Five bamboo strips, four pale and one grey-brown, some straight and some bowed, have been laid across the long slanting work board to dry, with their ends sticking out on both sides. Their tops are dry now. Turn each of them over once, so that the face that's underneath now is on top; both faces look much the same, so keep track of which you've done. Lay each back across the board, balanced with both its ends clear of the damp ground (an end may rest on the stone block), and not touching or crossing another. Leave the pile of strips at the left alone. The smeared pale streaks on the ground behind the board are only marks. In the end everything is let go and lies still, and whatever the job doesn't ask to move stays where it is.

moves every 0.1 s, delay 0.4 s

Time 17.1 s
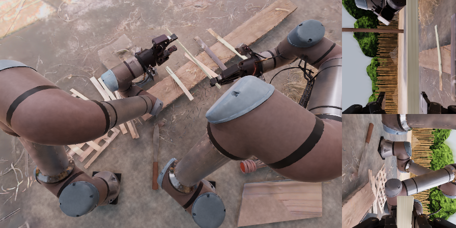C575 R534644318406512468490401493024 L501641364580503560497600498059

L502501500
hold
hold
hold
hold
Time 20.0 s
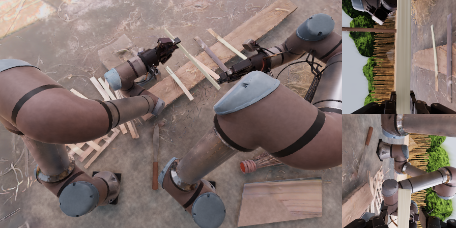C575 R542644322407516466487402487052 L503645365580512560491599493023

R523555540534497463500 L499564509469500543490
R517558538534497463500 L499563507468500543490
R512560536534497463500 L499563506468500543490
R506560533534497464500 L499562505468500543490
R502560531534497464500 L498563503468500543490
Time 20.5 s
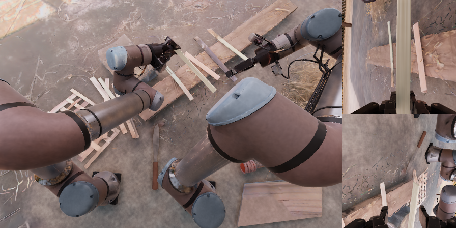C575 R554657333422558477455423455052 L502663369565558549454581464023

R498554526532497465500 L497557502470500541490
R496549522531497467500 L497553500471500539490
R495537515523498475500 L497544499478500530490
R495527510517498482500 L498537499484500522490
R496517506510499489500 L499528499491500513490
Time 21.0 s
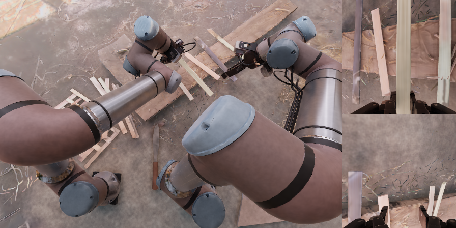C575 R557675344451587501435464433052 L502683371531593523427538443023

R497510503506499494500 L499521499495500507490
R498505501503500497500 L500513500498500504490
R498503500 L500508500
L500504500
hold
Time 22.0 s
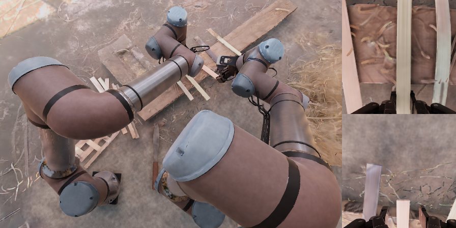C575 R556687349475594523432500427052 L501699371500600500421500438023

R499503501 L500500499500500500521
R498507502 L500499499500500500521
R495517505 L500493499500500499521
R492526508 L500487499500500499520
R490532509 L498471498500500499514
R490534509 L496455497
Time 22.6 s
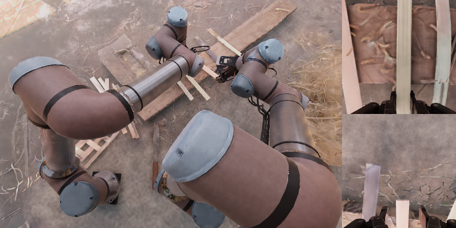C575 R556687349475594523432500427052 L501699371500600500421500438023

R491529507 L494448496
R493524506 L492446496
R495516504 L492455496
R497510502 L492464496
R499506501 L494475498
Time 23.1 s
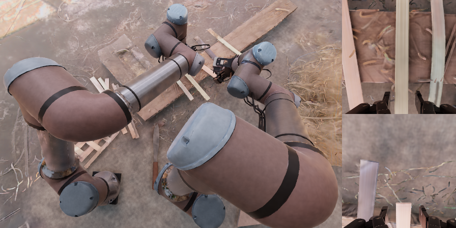C575 R554694351475594524432500427052 L501694371500600500421500438043

R499504500 L496484499
R500503500 L497490500
R500503500 L498493501
R500502500 L499495501
L499496501
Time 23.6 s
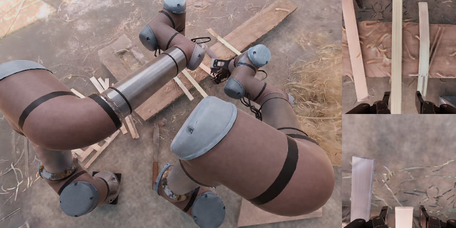C575 R552698352475594524432500427052 L499682369500600500421500439043

L500498501
hold
hold
hold
hold
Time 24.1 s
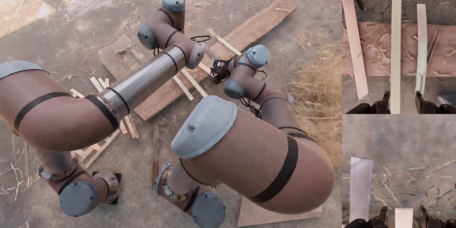C575 R552699352475594523432500427052 L499680369500600500421500438043

R500499500500500500460 L500501500500500500519
R500499500500500500460 L500501500500500500519
R500499500500500500460 L501498500502500497519
L501495500505500494518
R500494500500500500460 L501487500511500486505
R500490501500500500474 L502478499516500479500
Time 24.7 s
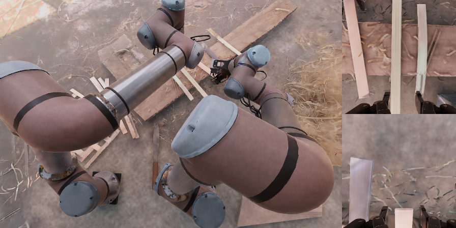C575 R552699352475594523432500427052 L499680369500600500421500438043

R500479500498500502474 L503469498521500473500
R500469500496500505474 L503462497524501469500
R499457498488501513490 L505457496525501467500
R499447496481502521490 L505453495526501466500
R499440494475504528490 L507452495526500466500
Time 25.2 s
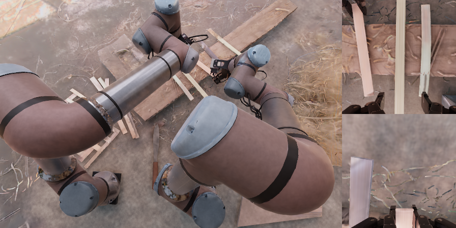C575 R552698352475594523432499427027 L499677370510599508422513439062

R498435492471504533490 L509451496526500466500
R497435489468505536490 L511451497526500466500
R497433488467505537490 L514452498527500466500
R496432486466505538490 L517453501527500465500
R496432485466505538490 L520455503527500465500
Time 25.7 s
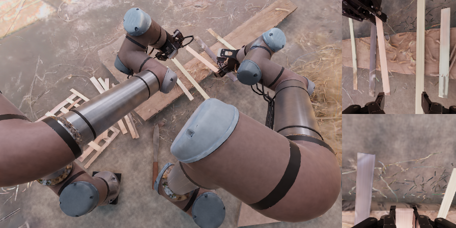C575 R552685351461591510433479429027 L501665369542585533433553448062

R495432483466505538490 L524461507526500465500
R494433482466505538490 L527465510526501466500
R492436479466505539490 L529472513525501466500
R490438477465506539490 L530478515525501467500
R487448476466505538490 L528485515521501473500
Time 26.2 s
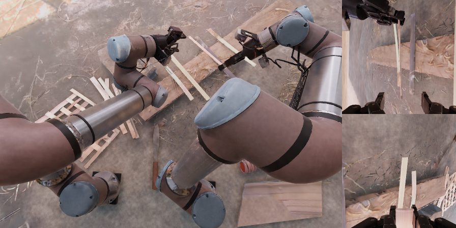C575 R551666348430569484447434448027 L507650370567552553459585468062

R485456476467505536490 L525491514516500479500
R486470481474504529490 L519496510511500486500
R487480485480503522490 L515499508506500492500
R491489491487502514490 L510500505503500496500
R495495495492502508490 L506501503
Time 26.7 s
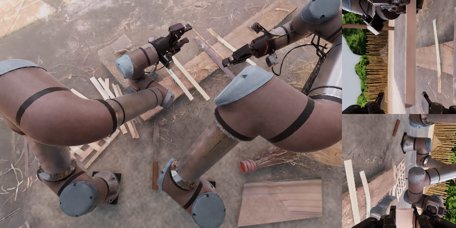C575 R548647341409528470477405479027 L515642375578512561490599493062

R497499497496501505490 L504501502
R499501499498501502490 L502501501
L502501500
L501502500
hold
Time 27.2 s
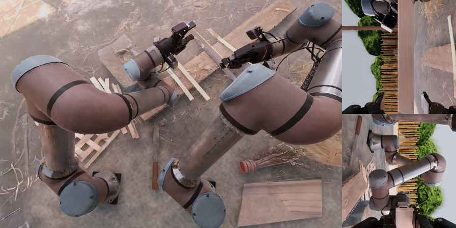C575 R544640336405502470498400499027 L519640377579500561499600500062

hold
hold
hold
hold
hold
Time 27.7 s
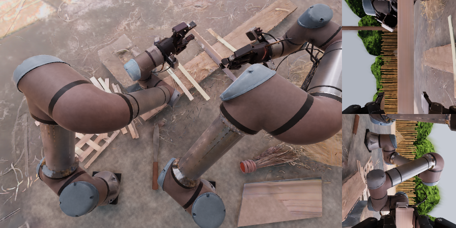C575 R544641336404500471499400501027 L519641377579500561500600500062

hold
L500502500500500500460
L500504501500500500460
L500504501500500500460
L500503501
L500502500500500500460
L500500500500500500468
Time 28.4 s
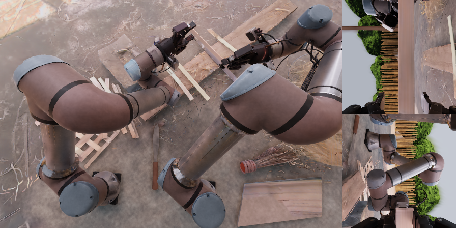C575 R544641336404500471499400501027 L519641377579500561499600500062

L500500500500500500475
L500500500500500500475
R500499500500500500527 L500500500500500500475
R501499500500500500527
R504499501500500500527
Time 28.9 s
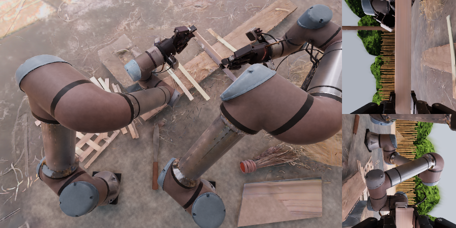C575 R544641336404500471499400501027 L519642377579500561499600500026

R508500502500500500527
R519503506504500494522 L497502498499500502490
R529506509508500489508 L495504497497500504490
R539513515515500480500 L491516497490500513490
R547520519521500472500 L489525498484500521490
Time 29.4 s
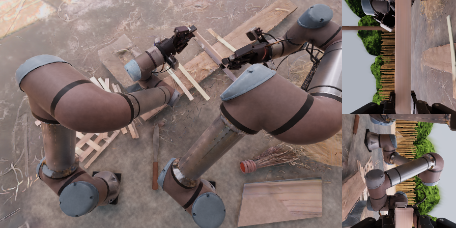C575 R544640336404501471499400501038 L520642377579500561499600500026

R548528523525500466500 L489540501477500530490
R548534525528500462500 L489551503473500536490
R543542527529501461500 L490559505470500539490
R537548527529501460500 L491563505469500541490
R530553527529501460500 L492564505468500542490
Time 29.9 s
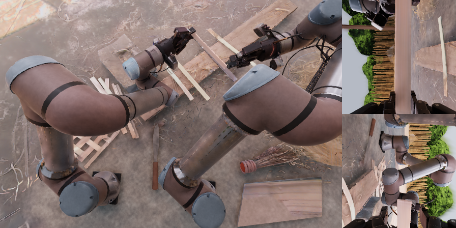C575 R553644339406517472485402490053 L518646377578512561490599493026

R524556527529501460500 L494563505468500542490
R517558526530500460500 L495563504468501542490
R512559526530500460500 L495562503468501542490
R507559524530500459500 L495562502468501542490
R503559523530501459500 L495563501467501543490
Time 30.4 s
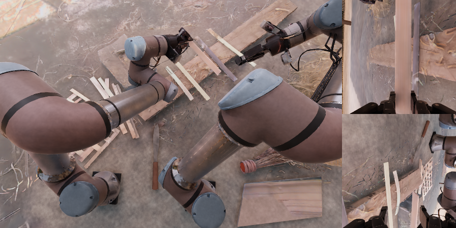C575 R565657347421559484449422463053 L516664379564559550454581464026

R499553520528501461500 L495558500469500541490
R497546517527501464500 L495553499471500539490
R496535512521501473500 L496544498478500530490
R496525508515500481500 L497537498484500521490
R496515505509500488500 L498528498490500513490
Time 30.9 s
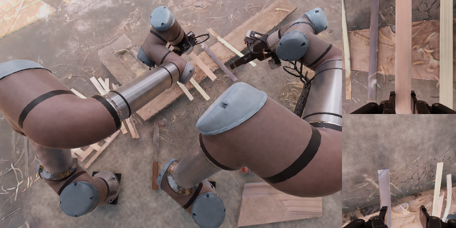C575 R569676355453588507425464445053 L515683381530592523427538443026

R497509502505500493500 L499521498495500507490
R498505501502500497500 L500513499497500503490
R499502500 L500508499
L500504500
L500502500
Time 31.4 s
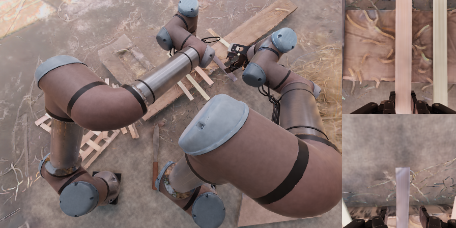C575 R568686359478594526419497441053 L514696381502600501421503439026

hold
hold
hold
hold
hold
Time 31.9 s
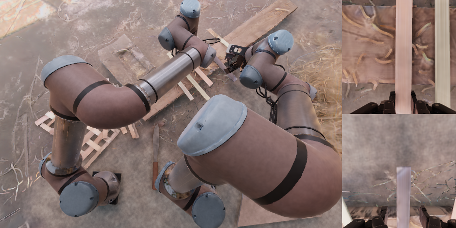C575 R568687359480594527419499441053 L514699381500600500421500439026

R499503501 L500500500500500501520
R498507503 L500500500500500501520
R495517506 L500494499500500501520
R493527509 L500487499501500500520
R492532510 L498471498501501500514
R492534510 L497455497
R493529508 L494447495
R495524506 L493446494
